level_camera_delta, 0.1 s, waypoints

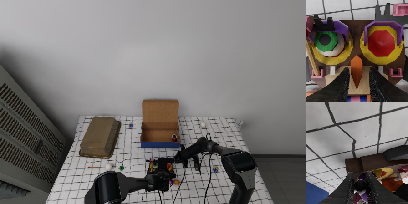R 142 891 345, -63 77 -10, -6 -17 -98, 14. L 52 880 273, 3 90 44, 100 -1 -6, 24. Camera 936, 0 73 69, 100 0 0

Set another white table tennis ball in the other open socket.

R503502501500501498495 L475471502500500501540
